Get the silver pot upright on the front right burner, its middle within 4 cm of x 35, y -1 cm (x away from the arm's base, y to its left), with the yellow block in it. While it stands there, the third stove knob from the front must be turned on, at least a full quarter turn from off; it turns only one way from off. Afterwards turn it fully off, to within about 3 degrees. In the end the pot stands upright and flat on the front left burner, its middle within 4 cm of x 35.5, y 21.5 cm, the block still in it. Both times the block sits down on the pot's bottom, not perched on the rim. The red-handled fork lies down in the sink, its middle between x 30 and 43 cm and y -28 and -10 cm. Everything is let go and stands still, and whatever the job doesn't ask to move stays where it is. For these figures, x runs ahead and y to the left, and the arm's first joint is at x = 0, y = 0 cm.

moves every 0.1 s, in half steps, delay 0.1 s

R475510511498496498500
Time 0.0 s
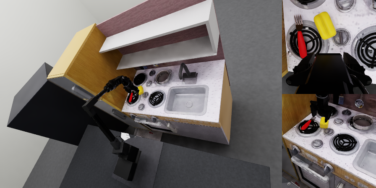C544 R388660392489599507405488530056

R454516527499496496495
R440524535497492493489
R428528532497488495491
R433528527497488495500
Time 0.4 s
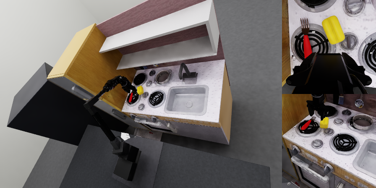C544 R382662396492600506404491528048

R460516516498494498500
R469518512498496498500
R475520513498496498500
R477522514
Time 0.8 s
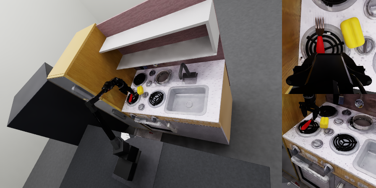C544 R373666400495600504403494522046

R480520510498498498500
R486510507
R493510507
R497512505500500500500
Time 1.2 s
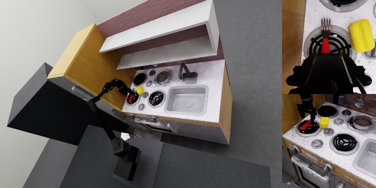C544 R370670401496600502402496520046

R499514506
R499512506
R499512506500500498500
R499510506
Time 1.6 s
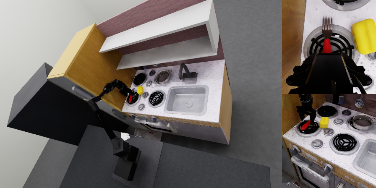C544 R369673401497600501402497519046

R500506508
R503500507
R503496507
R503496507
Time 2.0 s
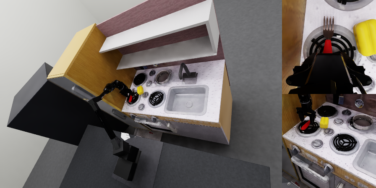C544 R368674401498600500402498518046

R503496507
R503496505
R503496505
R504498503
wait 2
R495508503
R491518504
R491528502
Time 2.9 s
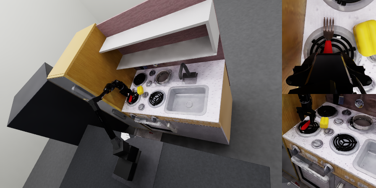C544 R368674402498600501402498519046

R496532499
R496528499
R496522499
R496512499500500502464
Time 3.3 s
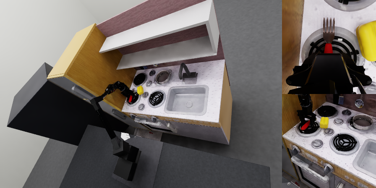C544 R368679402498600500402498520046

R496506499500500502464
R498504500500500500478
R498504500500500500490
R496504499500500502490
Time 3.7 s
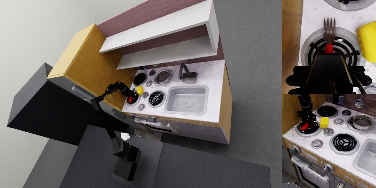C544 R368680402498600500402498520021

R496504499500500500490
R498490500
R498476500
R502452498
R505436497
R504446501
R504470503
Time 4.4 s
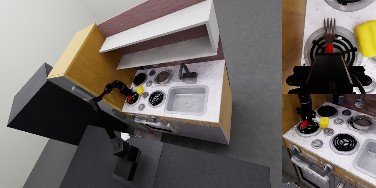C544 R368674402498600501402497519021

R504490499
R505494497
R505492497
R502494498
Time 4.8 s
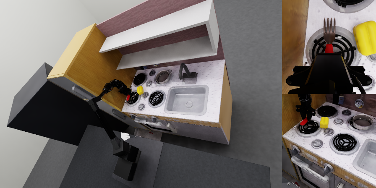C544 R368672402497600501402497519021

R502496498
hold
hold
hold
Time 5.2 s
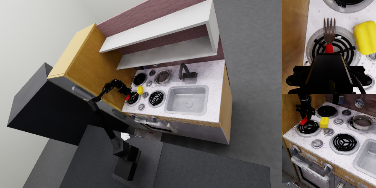C544 R368671402497600501402497519021

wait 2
R527494489500506500490
R553486478500514500490
R545486481500512500490
R560488486502516500490
R569494479502520500490
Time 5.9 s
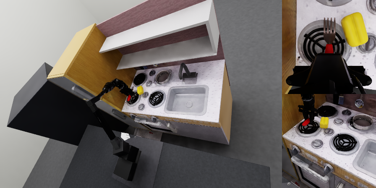C544 R374669398498600498403498524021

R577494475502522500490
R554496486502516500490
R554498486504514501490
R564502478502516500490
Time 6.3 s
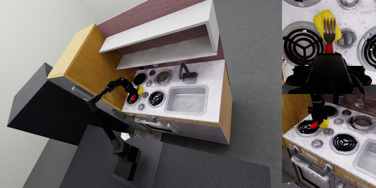C544 R385668394498600499406499535021

R575504470500520500490
R554502484502516498490
R557502483502516498490
R564502478502518500490
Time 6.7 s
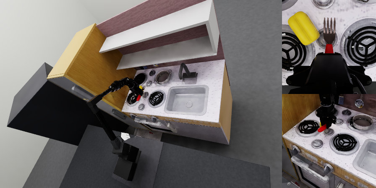C544 R396669389499600498410500544021

R575504472502520500490
R555502482502514500490
R559502481502516498490
R564504476502518498490
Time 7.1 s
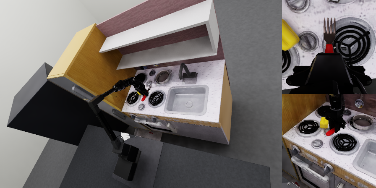C544 R406669385499600498415500552021

R575504470502520500490
R555502481502516500490
R557504479502518500490
R564504476502518498490
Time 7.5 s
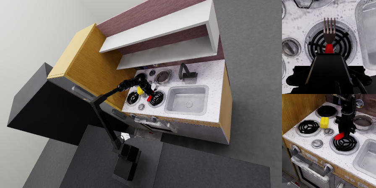C544 R417669381499600498420500560021

R575506472502520498490
R553506478500516500490
R556508477500518500490
R565508472500518500490
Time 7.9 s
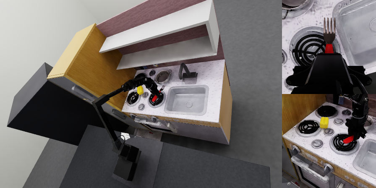C544 R427669376500600499427500568021

R575510470500520500490
R555510479500516500490
R554518476500516500490
R559526473500516500490
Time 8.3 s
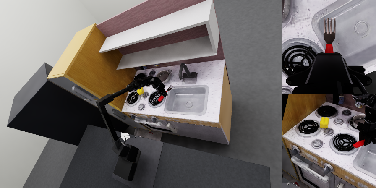C544 R438670373500600500434500575021

R570530469500520500490
R566546468500518502490
R561560472500514502490
R541552478500510500490
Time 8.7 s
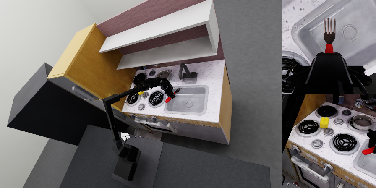C544 R448675368500600499441501581021

R523560486
R514566493
R509566494
R505556495
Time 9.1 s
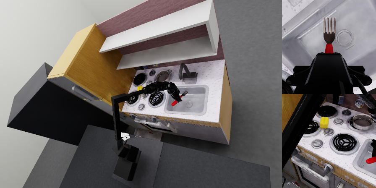C544 R452685366500600499443501582021

R505546497
R504538499
R502532498
R504528499
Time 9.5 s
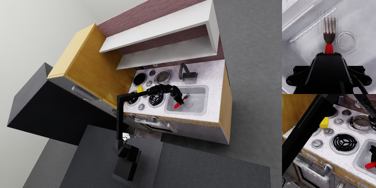C544 R453693366500600498443501582021

R504524501
R502522500
R502522498
R502518500
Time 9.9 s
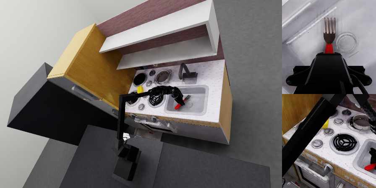C544 R453696366500600498443501582021

R502514500
R502514500
R502512500502500500516
R502510500502500500516
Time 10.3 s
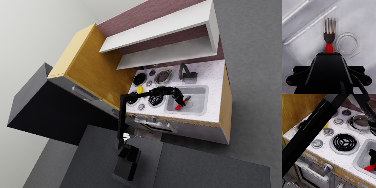C544 R453698366500600498443501582023

R504506503502502500511
R502506500
R500508500
R500508500
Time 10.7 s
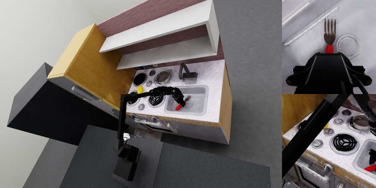C544 R453698366500600498443501582035

R502506498
hold
hold
hold
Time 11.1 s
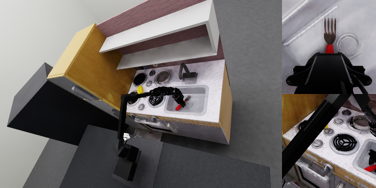C544 R453698366499600499443501582035

hold
R502468500
R500436500
R500408498
R502384502
R496396511502514498500
R490414520506526499500
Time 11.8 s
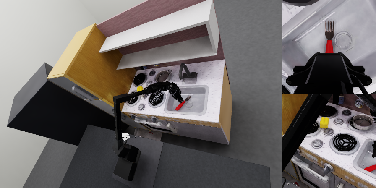C544 R454683367500600500445500584035

R480440527504524499500
R474456536504522501500
R463472552506524501496
R454482568506526501500
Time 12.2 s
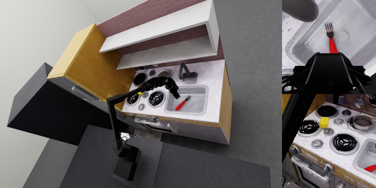C544 R453674370500600503464497593035

R461488553504514501500
R458490555504514503500
R455492560505524505500
R461494549504516503500
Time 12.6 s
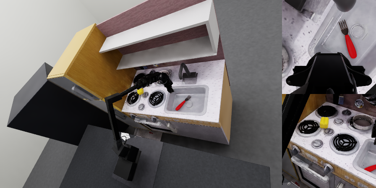C544 R448670381502600509481492598033

R455500550502516502500
R452498558504524503500
R458498549502516502500
R459500543500512502500
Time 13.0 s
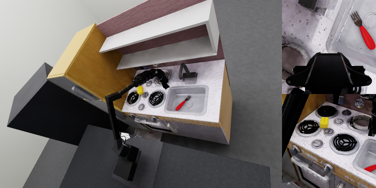C544 R443669391504599513499487599033

R464502538500514502500
R469502532500512502500
R470500527500508502500
R475500522500506502500
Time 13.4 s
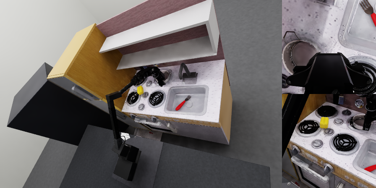C544 R438669398504599516510484598033

R478502516
R481506513496502501500
R481506513
R481506513496502501500
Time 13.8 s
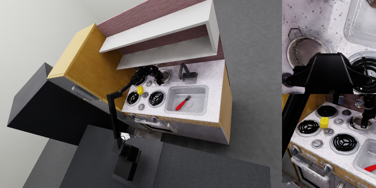C544 R436670402504599517514483597032

R483506511
R486504507
R487502502
R490500498
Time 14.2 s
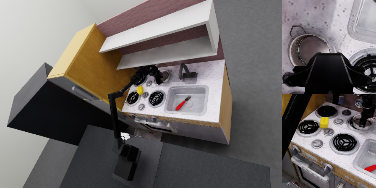C544 R435671404503599517516483597032

R490500498
R493500496
R493500496
R492500498
R494500499
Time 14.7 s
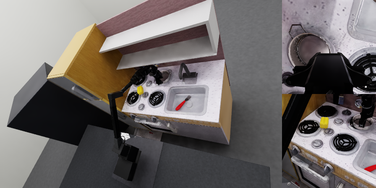C544 R434671404503599516515484598032

hold
hold
hold
R502510502502502498500
R502522502
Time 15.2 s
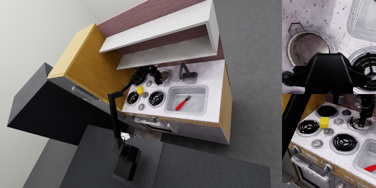C544 R434671404503599515515485598032

R501530504
R501536504
R499532504
R501524504
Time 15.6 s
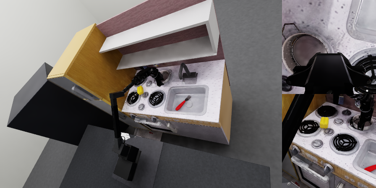C544 R434676403503599514516486598032

R501510506502500498468
R501506506502500500468
R501502506502500500483
R501502504502500500495
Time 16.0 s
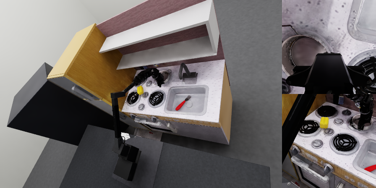C544 R434678404503599514516486598006

R500502502502500498495
R502502502502500498495
R500492502
R498480500
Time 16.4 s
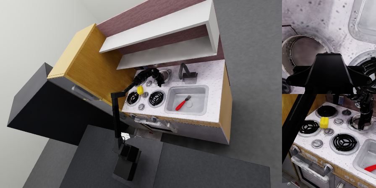C544 R434678404503599514516485598006

R495464487
R489456473
R495460485
R502470500
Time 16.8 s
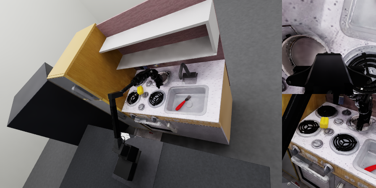C544 R432675400502599512516488598006

R504484503
R504490501
R502490502
R504492503
